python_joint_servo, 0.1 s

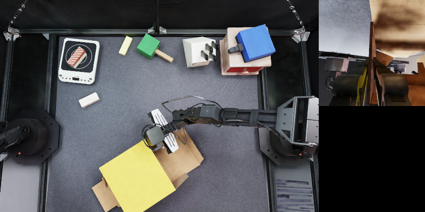R joints -10 18 25 96 29 -124, -14 52 68, -36 73 -59, -88 -47 -5, 3. L joints -65 25 5 53 74 -117, -311 144 98, 38 -66 -65, 86 51 -2, 0. Camera -3 -1 857, 14 0 -99, 0 -100 0
right.servo_j([-0.177, 0.311, 0.430, 1.683, 0.498, -2.170])
right.gripper.move(0.003)
left.servo_j([-1.140, 0.438, 0.089, 0.918, 1.296, -2.047])
left.gripper.move(0.000)

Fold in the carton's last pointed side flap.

right.servo_j([-0.182, 0.314, 0.429, 1.670, 0.497, -2.154])
right.gripper.move(0.000)
left.servo_j([-1.125, 0.464, 0.071, 0.925, 1.284, -2.055])
